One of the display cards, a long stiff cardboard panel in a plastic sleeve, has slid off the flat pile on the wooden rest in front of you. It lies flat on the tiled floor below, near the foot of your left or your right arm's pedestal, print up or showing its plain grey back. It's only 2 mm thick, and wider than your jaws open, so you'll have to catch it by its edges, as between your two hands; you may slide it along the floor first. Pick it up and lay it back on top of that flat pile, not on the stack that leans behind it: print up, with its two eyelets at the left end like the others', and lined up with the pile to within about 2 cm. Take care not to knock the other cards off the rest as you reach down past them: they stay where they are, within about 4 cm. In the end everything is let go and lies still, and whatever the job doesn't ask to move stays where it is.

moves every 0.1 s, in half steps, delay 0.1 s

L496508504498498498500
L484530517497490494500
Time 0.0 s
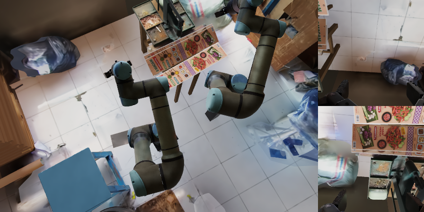C574 R587797474475587543414501448087 L440800386475587542414500449087

L469564531493478489500
L452602543490466483500
L435638546486456479500
L422670541484446474500
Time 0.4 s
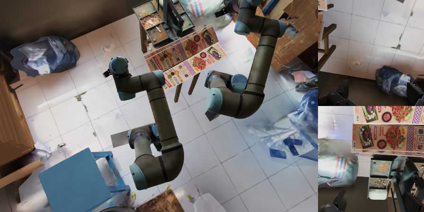C574 R587797474475587543414501448087 L434812391476591534423504436087

L413700524481438472500
L411724501479432472500
L416744474479428470500
L427754447479424472500
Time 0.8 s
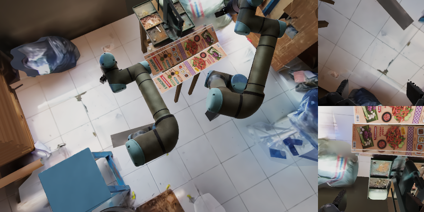C574 R587797474475587543414501448087 L418849395483597515454505411087

L441754422477424472500
L459744402476426476500
L479726387476430478500
L498702381478434480500
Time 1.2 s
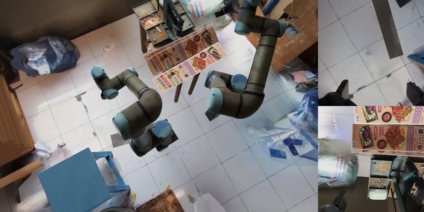C574 R587797474475587543414501448087 L408894380497600495500495400087

L511672387480442482500
L520638401485452485500
L522600424489466489500
L517560451493478493500
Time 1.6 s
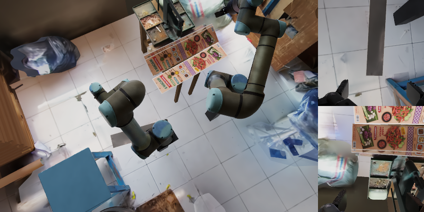C574 R587797474475587543414501448087 L410924361512598485533482407087

L508526479496490498500
L503506494
hold
hold
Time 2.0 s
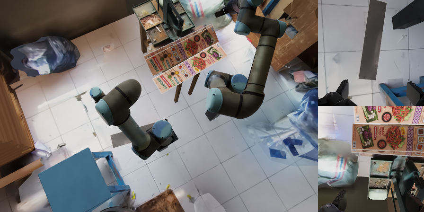C574 R587797474475587543414501448087 L412930357515598484540479410087

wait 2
L496506500500498500500
L486522503500490502500
L469546505500478504500
L453574505499466506500
L440600502499456508500
L434626496499448508500
